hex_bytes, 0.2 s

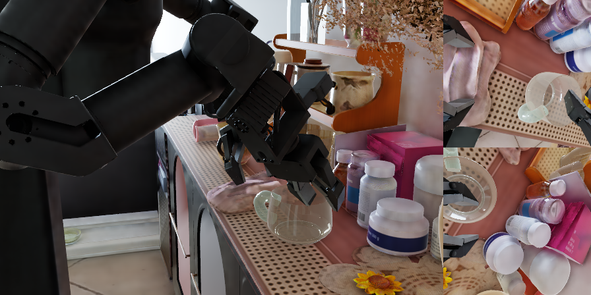R 160 284 701, 52 80 31, 67 -15 -73, 47. L 70 320 897, 27 89 -37, -80 -1 -60, 79. Camera 363, 0 27 96, 100 1 0

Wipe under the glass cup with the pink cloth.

82F8576A67F089286D8FE88C82B67B803809801429
